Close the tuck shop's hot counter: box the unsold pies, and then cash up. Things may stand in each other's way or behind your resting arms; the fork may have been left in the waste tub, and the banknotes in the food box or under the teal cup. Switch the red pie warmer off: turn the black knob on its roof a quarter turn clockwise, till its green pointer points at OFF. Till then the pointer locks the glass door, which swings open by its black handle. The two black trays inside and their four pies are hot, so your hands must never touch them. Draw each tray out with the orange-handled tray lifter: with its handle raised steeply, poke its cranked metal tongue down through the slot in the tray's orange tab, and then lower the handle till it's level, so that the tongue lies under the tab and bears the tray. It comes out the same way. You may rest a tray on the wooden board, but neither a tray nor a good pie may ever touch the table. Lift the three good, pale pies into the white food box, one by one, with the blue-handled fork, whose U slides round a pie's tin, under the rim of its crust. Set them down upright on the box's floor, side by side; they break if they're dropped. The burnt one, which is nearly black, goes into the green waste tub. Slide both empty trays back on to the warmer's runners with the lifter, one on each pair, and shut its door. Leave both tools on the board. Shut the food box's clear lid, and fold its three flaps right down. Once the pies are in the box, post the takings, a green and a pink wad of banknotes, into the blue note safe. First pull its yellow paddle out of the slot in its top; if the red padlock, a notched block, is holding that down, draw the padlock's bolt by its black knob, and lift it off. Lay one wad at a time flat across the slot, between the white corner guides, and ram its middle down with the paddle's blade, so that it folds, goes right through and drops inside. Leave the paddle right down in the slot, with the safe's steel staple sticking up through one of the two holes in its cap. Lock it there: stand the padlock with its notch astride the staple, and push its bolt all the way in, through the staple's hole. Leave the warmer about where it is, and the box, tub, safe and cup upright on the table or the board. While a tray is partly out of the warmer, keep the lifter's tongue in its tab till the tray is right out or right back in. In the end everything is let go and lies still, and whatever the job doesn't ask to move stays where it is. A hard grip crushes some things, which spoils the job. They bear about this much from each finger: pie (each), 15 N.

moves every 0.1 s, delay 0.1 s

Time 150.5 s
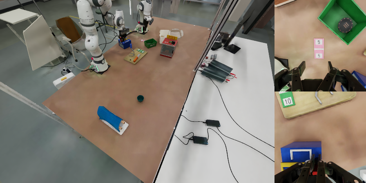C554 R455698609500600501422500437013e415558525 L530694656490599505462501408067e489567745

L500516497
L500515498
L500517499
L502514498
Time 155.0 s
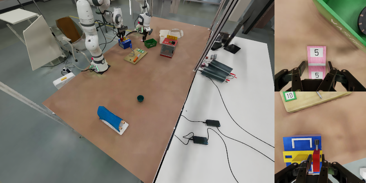C554 R450694616500600501422501437031e413558526 L531723656491599504462500407067e508560706

R497500504
hold
hold
R501500500500500500468
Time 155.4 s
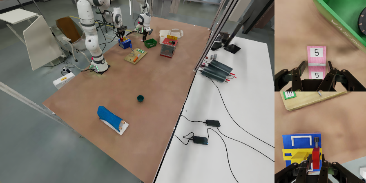C554 R449694617500600500422500437031e413559526 L530723656490599504462500408067e508560706

R500500500500500500468
R500500500500500500471
R500500501500500500481
R500500500500500500481
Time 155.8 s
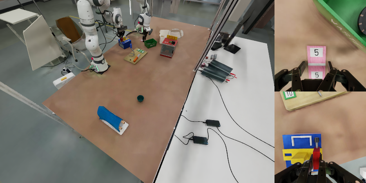C554 R449694617500600500422500437019e412558526 L530723656490599504462500408067e508560706

R500500500500500500481
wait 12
R500493501
R500486501 L500499500
R499480500 L500499500500500500474
R498480499 L500499500500500500474
R499479499 L500499501500500500477
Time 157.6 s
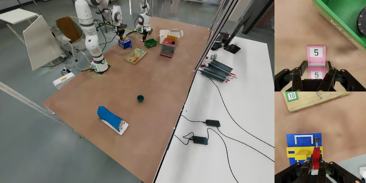C554 R449688617501600501422501437019e409557525 L531723656490599504462500407055e508560706

R500500500 L500500500
R500500500 L500500500500500500505
R499504501 L500499500500500500506
R502495501 L500499500500500500506
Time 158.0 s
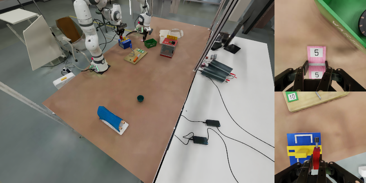C554 R449687617500600501422501437019e406557525 L531722656490599504463500407055e508560707

R499497499
L499500501500500500466
L499500500500501500466
L499500500500501499491
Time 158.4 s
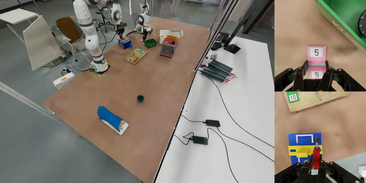C554 R449686617500600500422500437019e406557525 L531722656490599504463500407050e508559707

L499500500500501499492
L499501500500501499513
L500501500500501500513
L500501500500501500513
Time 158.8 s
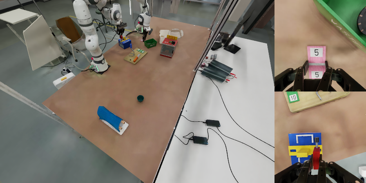C554 R449686617500600500422500437019e405557525 L530722656491599504462501408058e508560707

Le494502501
L499500499500500500478e493502501
L500500500500500500478
L500500500500500500482
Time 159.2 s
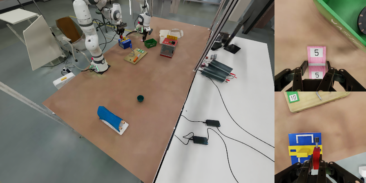C554 R449686617500600500422500437019e405557525 L530722656491600504462500408050e507560707

L500500501500500500490
L500500501500500500491
L500500501500500500491
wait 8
L493496491
L486492482
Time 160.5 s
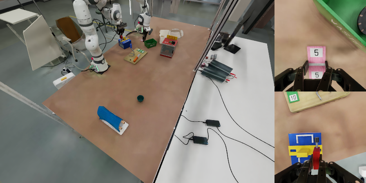C554 R449686617500600500422500437019e405557525 L530722656491599504462500408049e506560708

L481485474
L482483475
L483473478
L483465479e480501533
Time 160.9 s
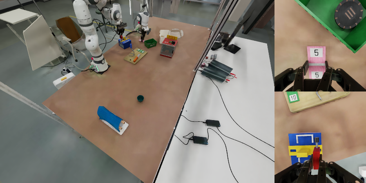C554 R449686617500600500422500437019e405557525 L521715646490599504462500408049e503560714

L488458478e472505537
L493457476
L503460473
L510464469
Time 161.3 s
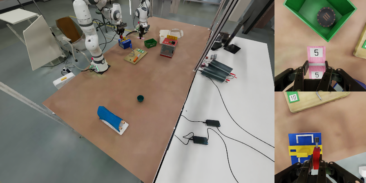C554 R449686617500600500422500437019e405557525 L517699637491600503462500408049e497561723

L514475473
L511486482
L507494489
L506494490
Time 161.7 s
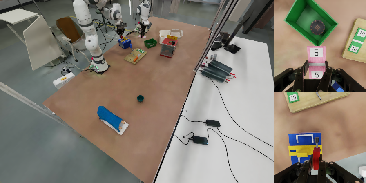C554 R449686617500600500422500437019e405557525 L521692629490599504462500408049e497561721

L505494490
L505495492
L505496493
L505495493
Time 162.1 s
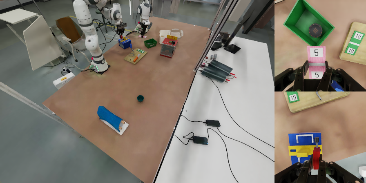C554 R449686617500600500422500437019e405557525 L523690625490599504462500408049e499560719

L504496493
L503496494
L502498496
L502498498
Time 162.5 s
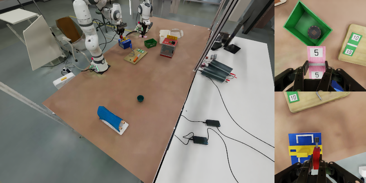C554 R449686617500600500422500437019e405557525 L524689624490599504462500408049e499560718

hold
L501499499
L501499499
L501499499
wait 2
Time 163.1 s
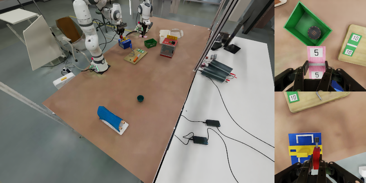C554 R449686617500600500422500437019e405557525 L524689623491599504462500408049e499560718

hold
hold
R496495488
R492491475500498500490
R492492472500490499490
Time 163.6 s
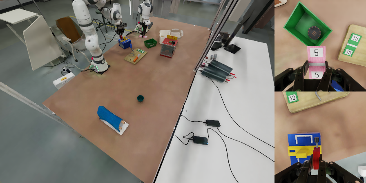C554 R448685613500600500423500436019e400556524 L524689623491599504462500408049e499560718

R493498479500484500490
R497505487500482502490
R501506488500482502490
R498505490500481500490
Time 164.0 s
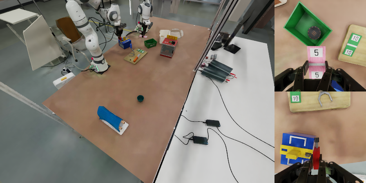C554 R446685606500600500442500419019e389555521 L524689623491599504462500408049e499560718

R497504489500481500490
R498504488500482500490
R499504489500482501490
R498505490500481501490
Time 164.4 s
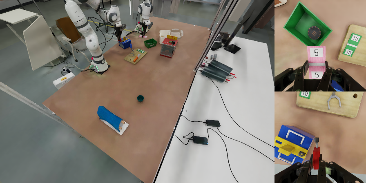C554 R445687601500600499466499406019e388555520 L524689623491599504462500408049e499560718

R498505489500481501490
R498504489500482501490
R498504489500482500490
R498504489501481500490
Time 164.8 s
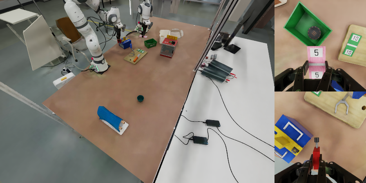C554 R444689597499600499494499400019e386555518 L524689623491599504462500408049e499560718

R498505488501481500490
R499505488500482501490
R498504489499482501490
R498504490500481501490
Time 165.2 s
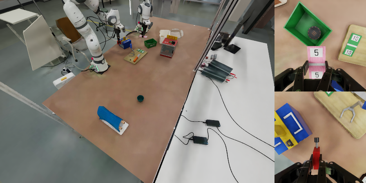C554 R444691592499600499522499402019e385555517 L524689623491599504462500408049e499560718

R498505489500481500490
R499511489500482500490
R498517489500482501490
R499527493500488501490
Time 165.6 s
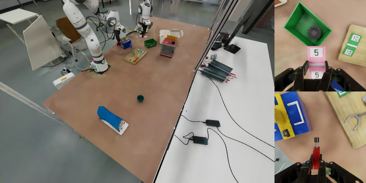C554 R443695587499600498548499412019e387555517 L524689623491599504462500408049e499560718

R501532497500495500490
R501522500
R501518501
R500515501
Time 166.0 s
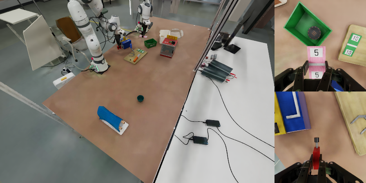C554 R443704586499600498551499414019e397555521 L524689623491599504462500408049e499560718

R499521501
R501516501
R501511501
R499508502
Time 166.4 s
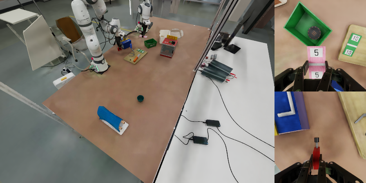C554 R443711586499600498551499414019e404556523 L524689623491599504462500408049e499560718

R499510501
R501509500
R501507500
R500506501
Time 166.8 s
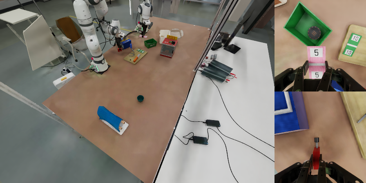C554 R443714586499600498551499414019e408557525 L524689623491599504462500408049e499560718

R500507502
R500507501
R500504501
hold
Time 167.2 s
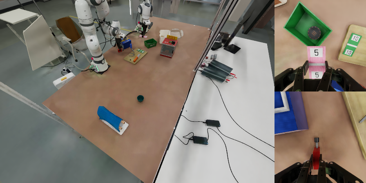C554 R443716586499600498551499414019e411558525 L524689623491599504462500408049e499560718

hold
hold
hold
R500500500500500500517
R500500500500500500517
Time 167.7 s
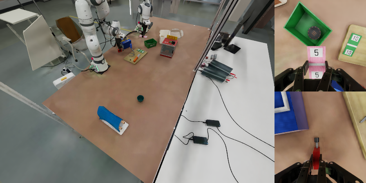C554 R443716587499600498551499414019e411558526 L524689623491599504462500408049e499560718

R500500500500500500517
R500500500500500500510
hold
hold
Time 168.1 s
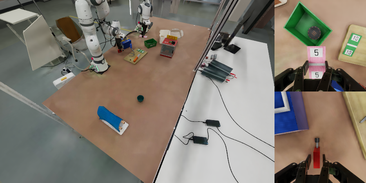C554 R443716587499600498551499414036e408557525 L524689623491599504462500408049e499560718

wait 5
R500478500
R499455500
R499442505500499500500
R499448510500498501500
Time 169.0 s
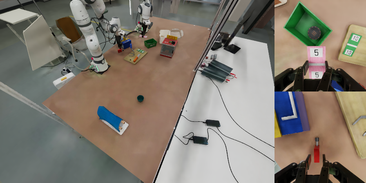C554 R443700587500600498552498414036e397555521 L524689623491599504462500408049e499560718

R507471519500498502500
R513484525500497501500
R512491530500496500500
R511490530
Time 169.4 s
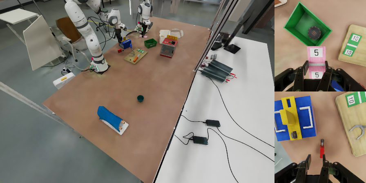C554 R447691597500600499556499417036e391555519 L524689623491599504462500408049e499560718

R512487529500498500505
R511487530500497500505
R511488530500497500505
R512488529500497500500
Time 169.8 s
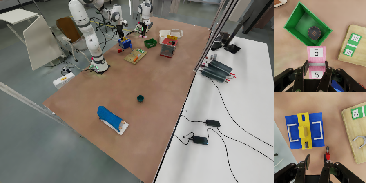C554 R452685609500600499559499419041e399555522 L524689623491599504462500408049e499560718

R511490527500497500500
R508491523
R506493518500498500500
R504496511
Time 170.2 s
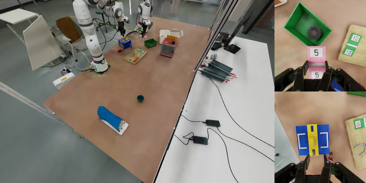C554 R456681618500600500562499421042e406557525 L524689623491599504462500408049e499560718

R503498509
R503498509
R503497510500499500500
R503498508
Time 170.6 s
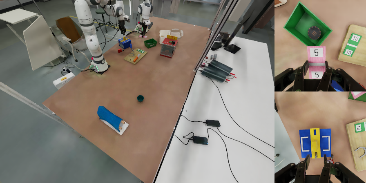C554 R457679621501600500562499422042e409558526 L524689623491599504462500408049e499560718

R502498507
R502498508500499501500
R503498508
R503499507
